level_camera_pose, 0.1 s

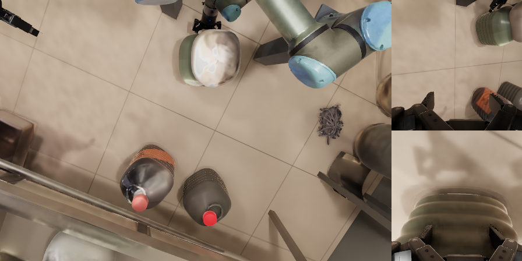R 116 1417 207, -9 81 -58, 100 7 -7, 88. L -523 894 150, 29 89 -34, 83 -42 -38, 87. Camera 1531, 4 97 -22, 100 -5 0
R529854302491581442600507493088 L369723287529589466583458462087

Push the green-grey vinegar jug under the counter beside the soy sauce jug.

R529854300491580441600507493088
